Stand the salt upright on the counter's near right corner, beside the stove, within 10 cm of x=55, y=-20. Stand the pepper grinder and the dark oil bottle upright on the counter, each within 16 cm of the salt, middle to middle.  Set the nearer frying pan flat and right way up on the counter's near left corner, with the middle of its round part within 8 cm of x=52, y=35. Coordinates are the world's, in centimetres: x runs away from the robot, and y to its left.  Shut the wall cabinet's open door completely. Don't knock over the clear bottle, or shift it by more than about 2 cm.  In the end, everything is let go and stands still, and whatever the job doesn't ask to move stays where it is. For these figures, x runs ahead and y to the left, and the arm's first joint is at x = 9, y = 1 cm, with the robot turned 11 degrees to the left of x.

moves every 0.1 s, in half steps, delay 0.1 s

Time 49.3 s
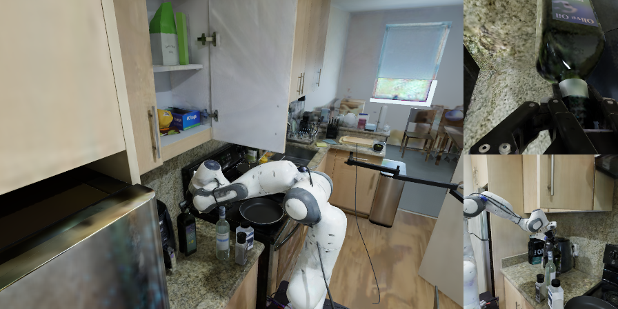C522 R439678515458585532439500421030e559602424

R564498614501520498490
R591500633501524498490
R609502638501528498490
R630504621499528497490
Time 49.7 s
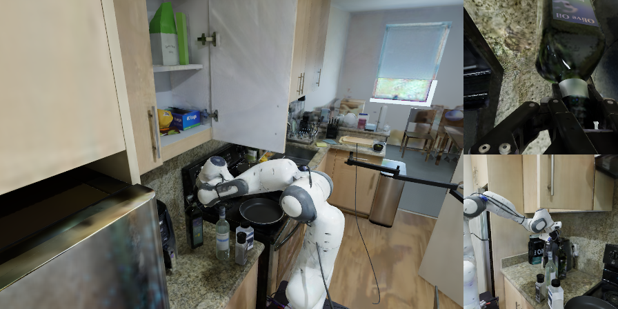C522 R449677530461584537430499428030e559602427

R643504600499528497490
R653512570497526497490
R659522544496524494490
R643538518496520494490
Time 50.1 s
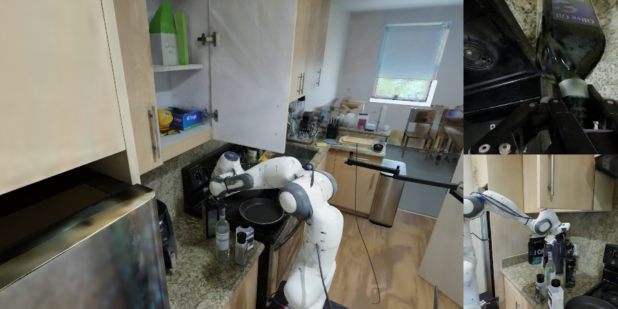C522 R469678549468585542419498441030e560603429

R629548502499516493490
R586548489500510496490
R552546482503506499490
R523532479
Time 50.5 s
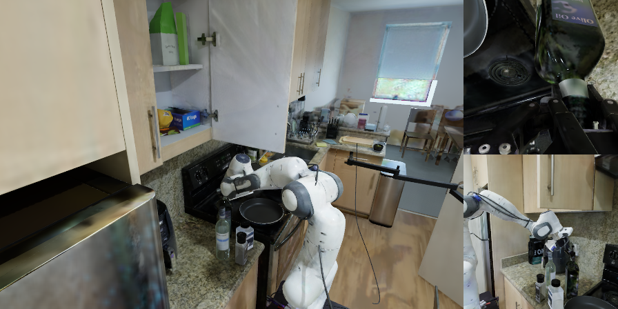C522 R486685554473586543414499449030e563602428

R509520482506500502490
R509510482
R509510482
R510510480
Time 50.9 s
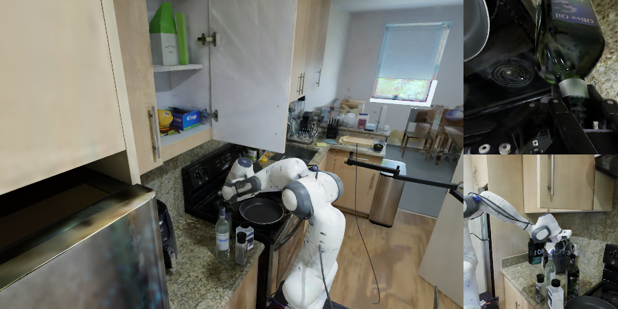C522 R487687554472584546414499450030e563602428

R511510478
R511510478
R511510478
R511510478
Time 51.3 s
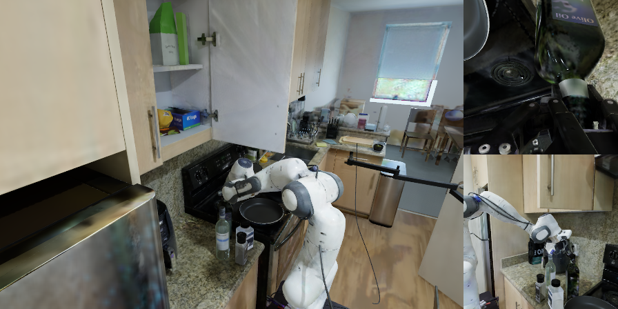C522 R487687554472584546414499449030e564602428

R510510480
R509510484
R504510489
R502510494
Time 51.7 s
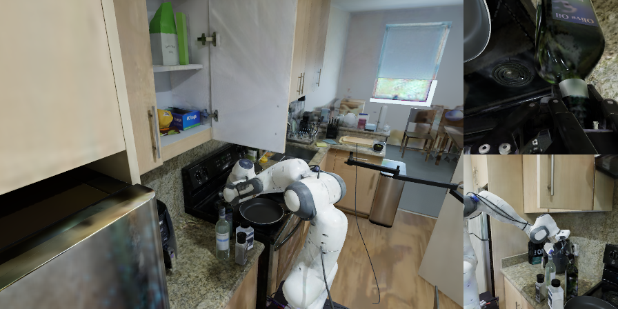C522 R488687552472584547414500449030e565602427

R501510498
R500510500
R500510500
R500510500
R500510500
R500510500
R500510500
R500510500
R500510500
R500510500
R500510500
R500510500
R500510500
R500510500
R500508500497500497540
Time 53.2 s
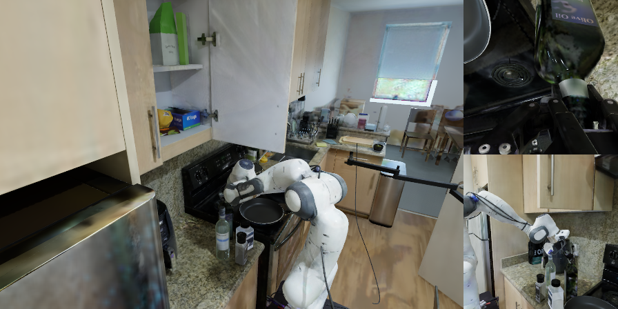C522 R488687552472584547414500449030e565602426

R500508500497500497540
R500508500497500497540
R497498507502500501540
R497488507504500501538
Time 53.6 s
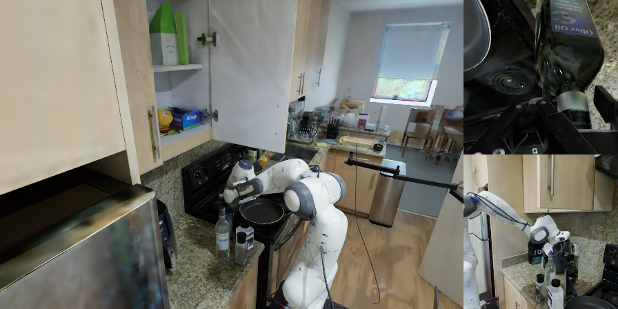C522 R489690551474586544414500449054e565602427

R496482509504498501529
R497482507504498501519
R498486506504498501510
R499494502
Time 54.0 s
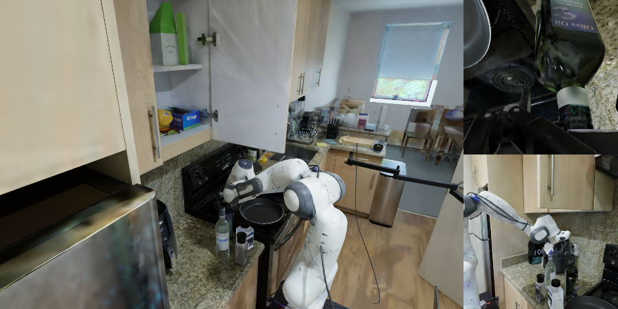C522 R488689552473585545414500449088e565602427

hold
hold
hold
hold
hold
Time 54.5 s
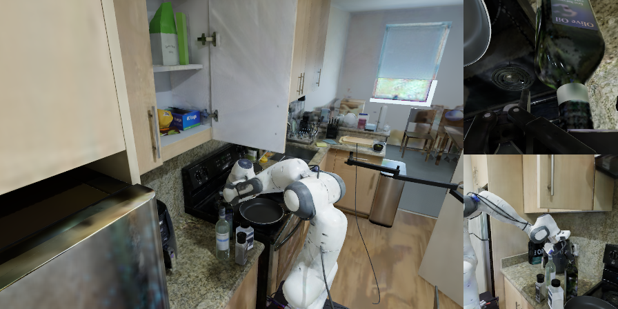C522 R488688552473585545414500449088e565602427

hold
R508448486505500504500
R517398473509500510500
R540398428502500505500
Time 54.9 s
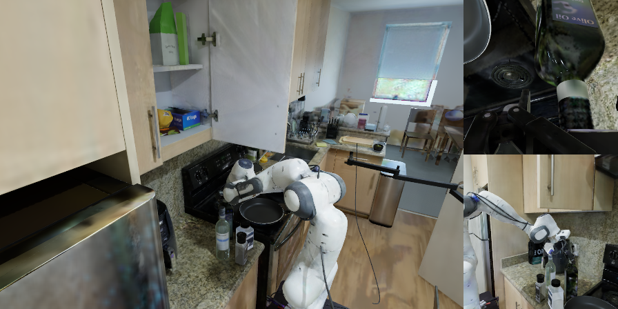C522 R488686552472584546414500449088e566602425

R564418383494500500500
R579454368499490502500
R582476371511482511500
R584460426532474523500
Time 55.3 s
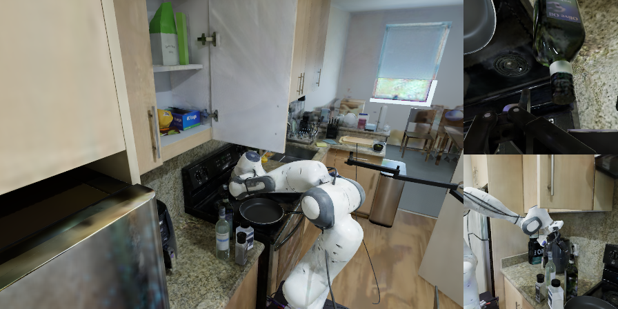C522 R493672542468582547416499446088e578602414

R580432478551468535500
R602426536546474536460
R624434573537480532460
R644440598526486527460
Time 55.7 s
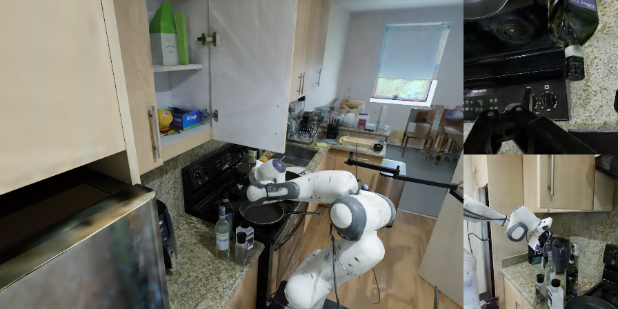C522 R508663542452564559423502436080e596607407

R652436615522490526460
R665416626521492528460
R676394637523492533460
R661394625520480532460
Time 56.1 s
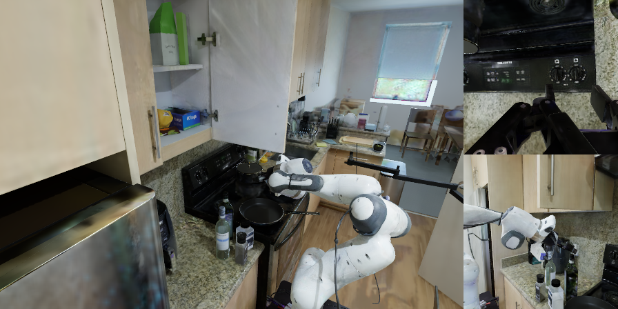C522 R534654560444550566425502434038e614616414

R641402610515466532467
R583396574512448530477
R535384546512436530487
R491358518512430530500
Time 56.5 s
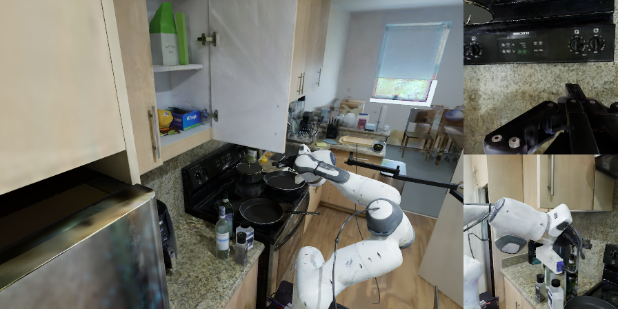C522 R556641575431537562434500425001e630631424

R469338503513428531500
R451328489513428531500
R439324480512428530500
R423334467510426528500
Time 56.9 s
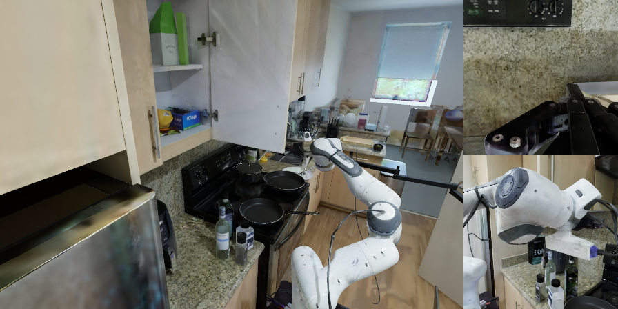C522 R552621575410524536462498407000e635643441

R414346457509428525500
R410376451506432522500
R411398447504438517500
R425428451504448512500
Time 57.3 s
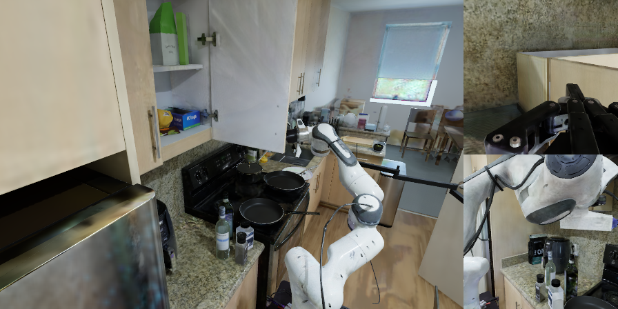C522 R537602569401513504495499400000e627646460

R439448452503458510500
R468464466501472507500
R493474475500484504500
R509478482500490504500
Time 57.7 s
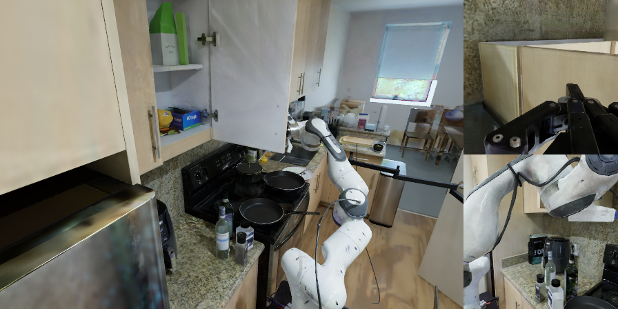C522 R526596565401510487513500401000e618646470

R515480484500492504500
R513482484500492504500
R509484484501492503500
R504486489501494503500
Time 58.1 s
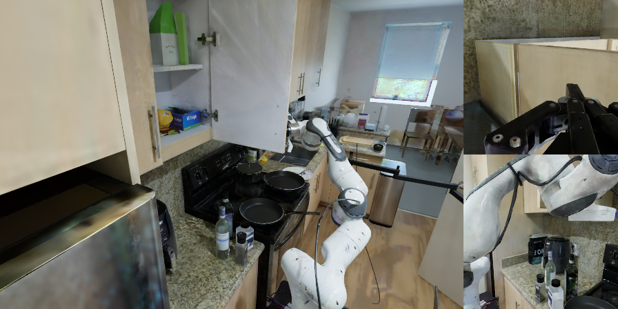C522 R527595564402509485515500401000e618646471

R500490494
R496494499
R496498500
hold
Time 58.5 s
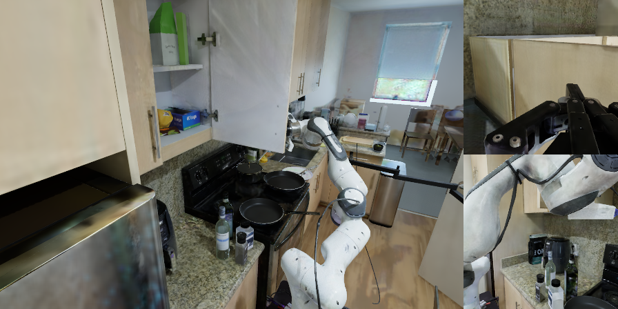C522 R528594563402508483517500402000e617646471

hold
hold
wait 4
R478512474499496497500
R454522449498492495500
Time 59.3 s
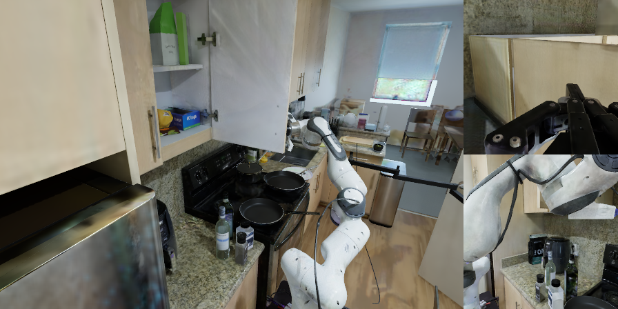C522 R528594563402508482518500402000e617646471

R449520439498494495500
R456512437
R470506447499504497500
R475506454498508499500
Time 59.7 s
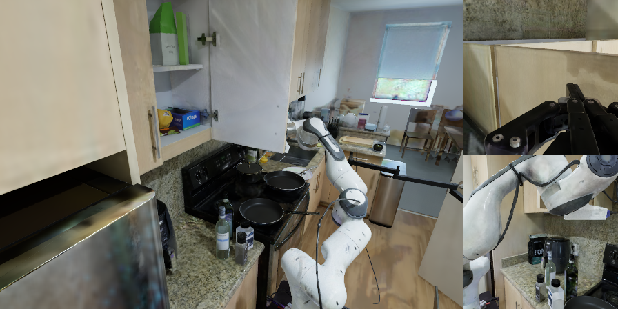C522 R521595555403510477523500403000e618646470

R472510452497508497500
R463516447497508497500
R451520435496508494500
R436526418497508490500
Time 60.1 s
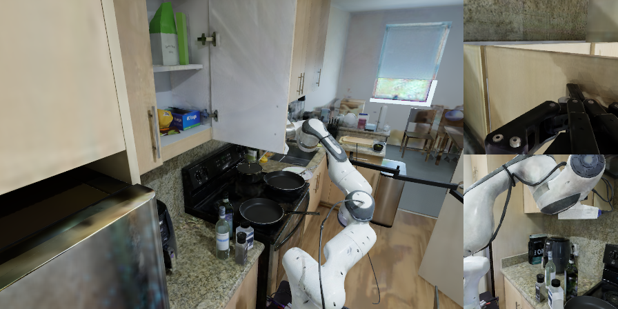C522 R519596550403512480520501402000e623645465

R424526409496510488500
R417526406497514486500
R412524409498520484500
R409524416499524482500
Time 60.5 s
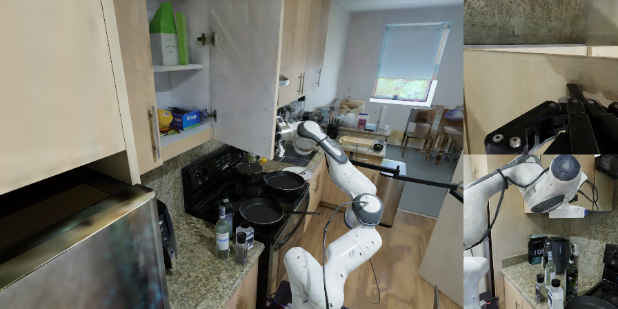C522 R510596539403514483518501402000e627644458

R403522431499528480500
R397522444499530480500
R389518460499532480500
R384516473500532483500
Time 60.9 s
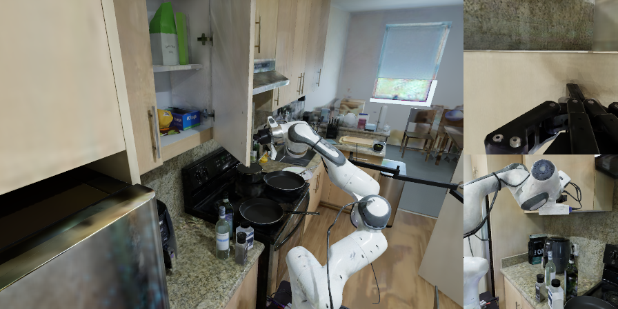C522 R497595527402520491510501400000e627638451

R382512487500532483500
R380510497500532483500
R387508509500530485500
R390504516501528487500
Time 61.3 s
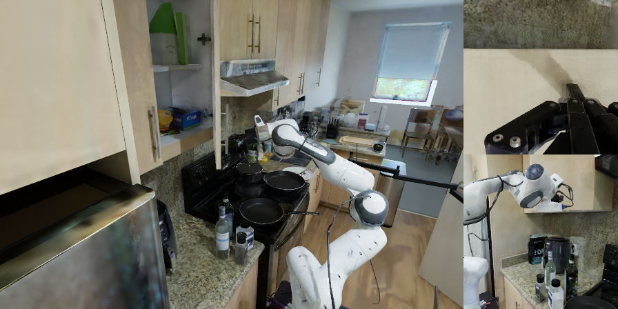C522 R481594523403525501499501400000e621629447

R398504524500526489500
R405500527499524491500
R415498531499520493500
R423496536498518495500
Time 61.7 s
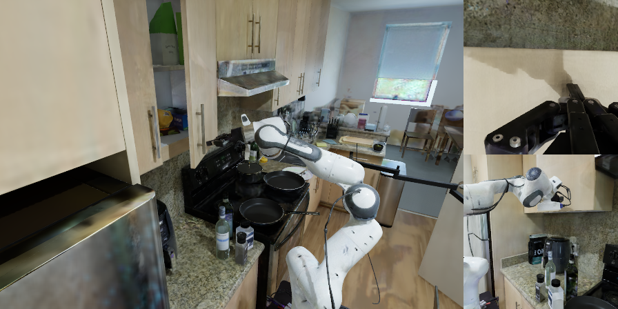C522 R467594523405530509491502400000e612620445

R432496540498518495500
R438498542497516497500
R444498542497516497500
R447498541497514497500
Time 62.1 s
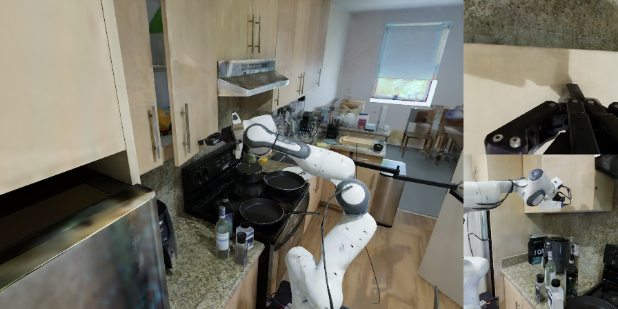C522 R458594525406533513487502401000e604615446

R454502540496514499500
R460504536496512499500
R470504531498512499500
R481504527497510501500
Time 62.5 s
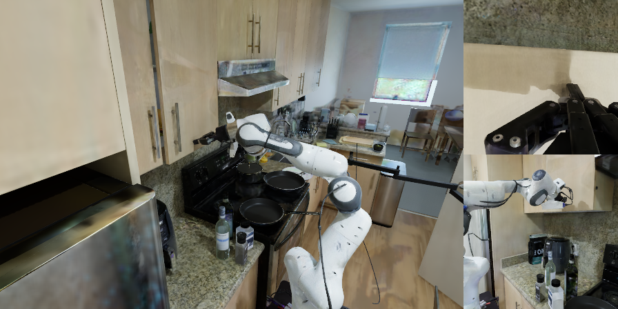C522 R452594527407534514485501401000e598613446

R489502523497510501500
R494500521497510501500
R496500522499508502500
R494502519499508502500
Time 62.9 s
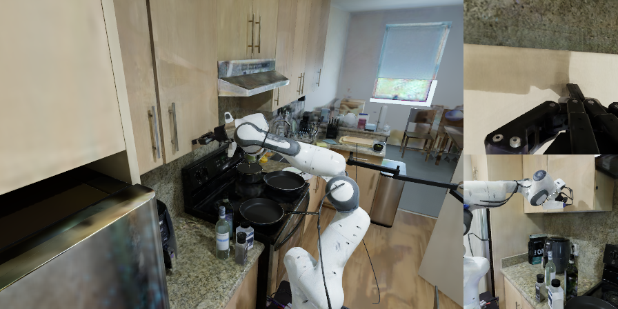C522 R451594528407534515484501401000e596612446

R493504517500506500500
R494504510
R494502509
R494502509
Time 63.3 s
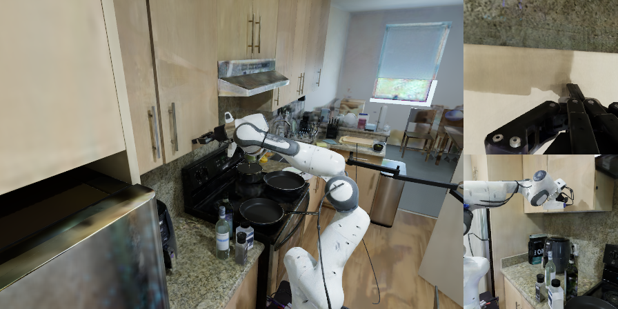C522 R451594529407534517482500402000e596612446

R514526497496502500500
R536550486492498499500
R574560482491502496500
R607562476491506494500
R647546471487516488540
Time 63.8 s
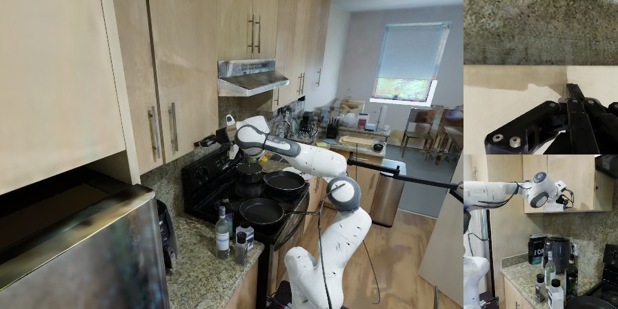C522 R455599531408536518480497402000e599612444

R671534465483524484540
R688532461477532476540
R693536459472538472535
R689544457468542468525
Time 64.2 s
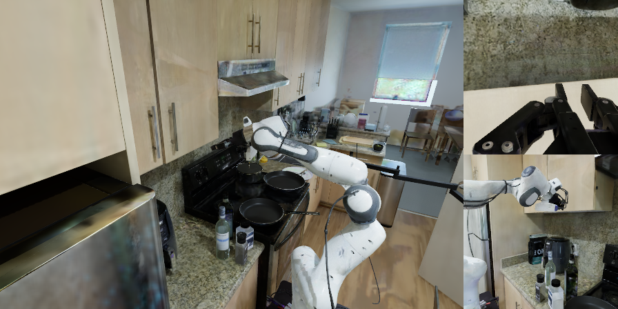C522 R478602530414544526466489406028e609614431

R685552458467546465516
R680560460465548464506
R676564463464548462500
R674570464462548461500
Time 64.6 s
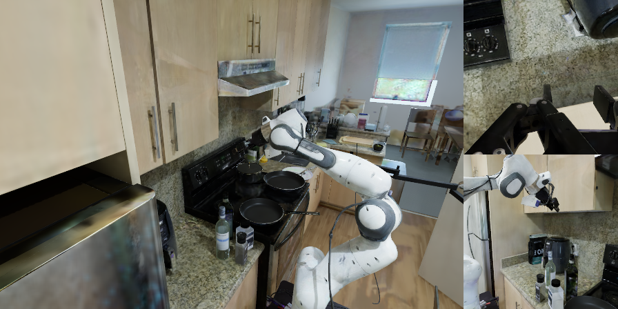C522 R505607527429561534444480419049e613615413

R675570466462548461500
R666564467464546462500
R657558468465544463500
R635550470470538467500
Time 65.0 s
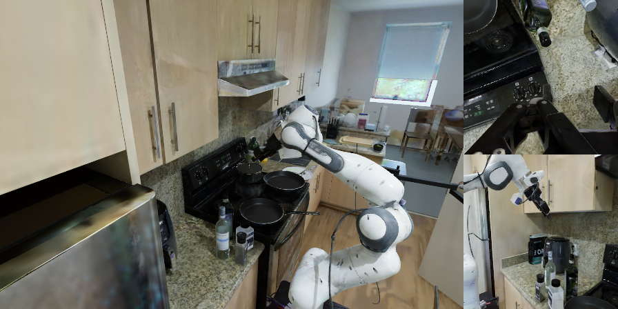C522 R529616523448578533425476438049e611615402

R618544474475534471500
R590536480480526475500
R569530482485520477500
R546520486490514481500
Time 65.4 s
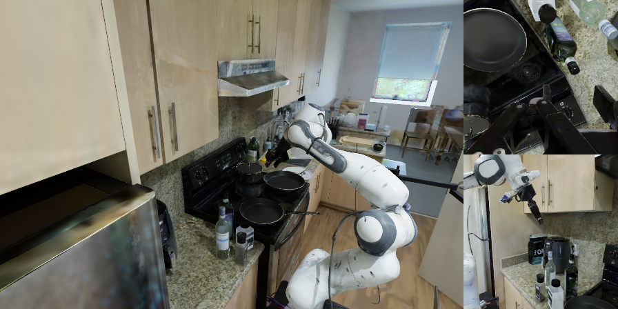C522 R544622520460587529415477452049e609615398

R532512489495510485500
R525506491496506488500
R523506490498506488500
R523504490498506488500
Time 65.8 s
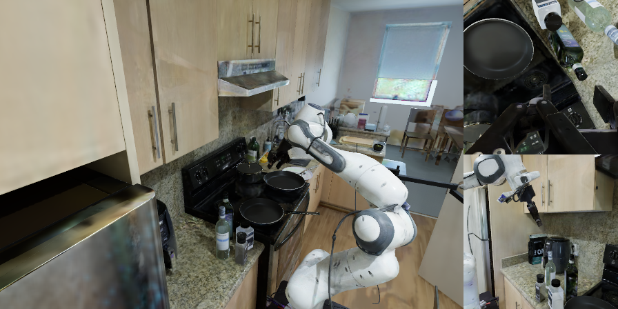C522 R546623520463589528413478455049e608614398

R522504489500506489500
R518502492499504491500
R511502494500502494500
R505502498
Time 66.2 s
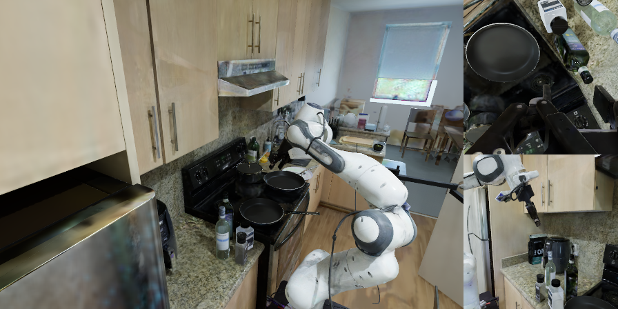C522 R548624519467590528412481457049e607614397

hold
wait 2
R494508504499500502500e497498501
R481524516495502507500e483490504
R464552535488508513500e463478511
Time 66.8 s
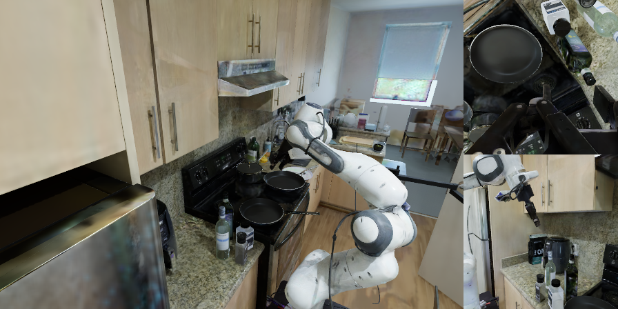C522 R549624519469591528411482458049e606613397

R446586560483516521500e441466519
R440624590477524530500e418456532
R451658616473536535500e403452548
R481688634472550538500e397452564
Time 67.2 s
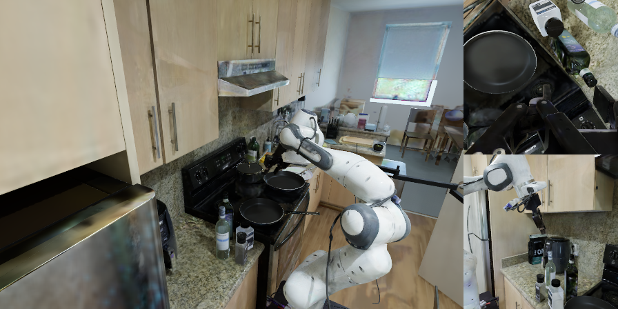C522 R542635526463590522410471467049e599609400

R520712644473562541500e397458580
R565728640474572539500e404466591
R560664597484554528500e437480567
R588664582486560525500e448488572
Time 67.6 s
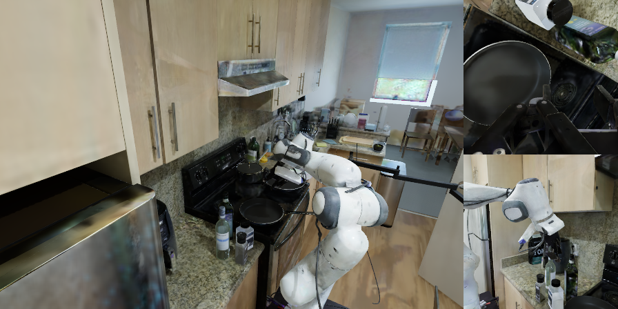C522 R545666545454586520412453501049e584603411

R608664569487568523500e458494572
R636680554487576523500e463498576
R650686534485576516500e471502579
R638662516487564510500e480506567
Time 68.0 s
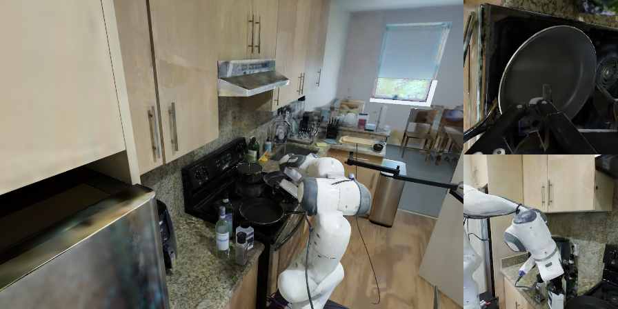C522 R561692555453584527423446534049e577602423

R599612505493546506500e488506547
R554556504500528504500e496502522
R522516504506516502500
R505496504508508501500
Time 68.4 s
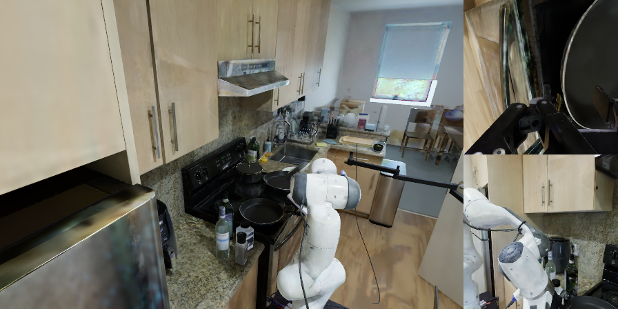C522 R576710555458585531434448554049e574603432

R501490503508506501500
R499490502507506503500
R499490502507506503500
R499492497506504502500
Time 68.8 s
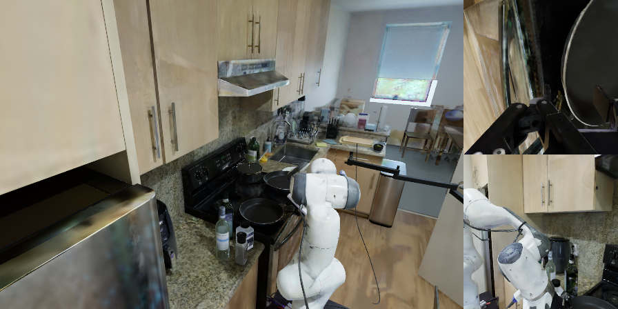C522 R577710556458585532435447555049e574603432

R498494495
R497494492
R498496495
R498496495
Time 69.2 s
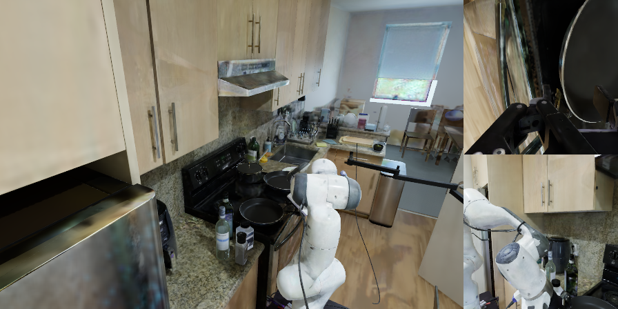C522 R577710556458584535436446555049e574603431

R499500497
R500500500
hold
hold
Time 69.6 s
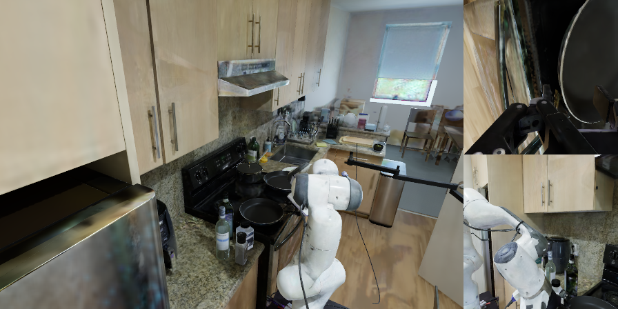C522 R577709556458584535436445554049e574603430

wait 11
R496532509497500497500
R490562515493500495500
R478580528496500494500
R469586539
R466576547501500496500
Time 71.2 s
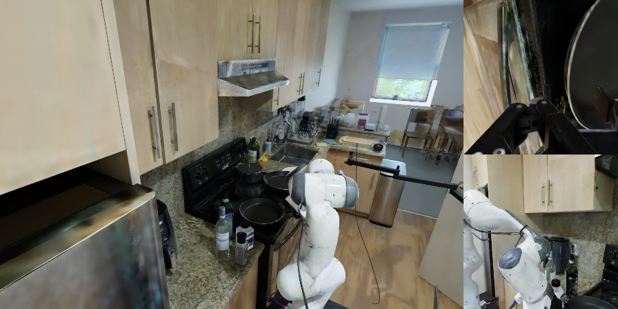C522 R575716556459585533436447555049e573603435

R466562547
R474548543
R481538538505500498500
R487532532
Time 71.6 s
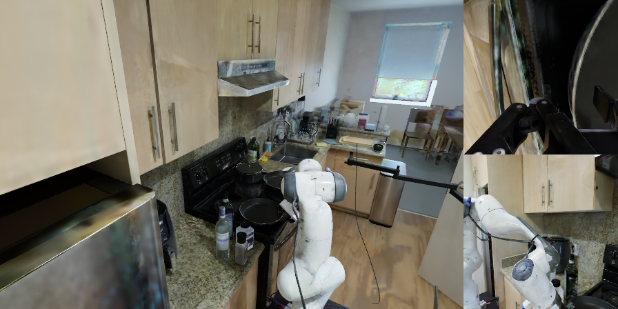C522 R569726561459585533435448555049e568606444

R489528528
R490526526503502499482
R488524525502502501482
R487520523504502501486
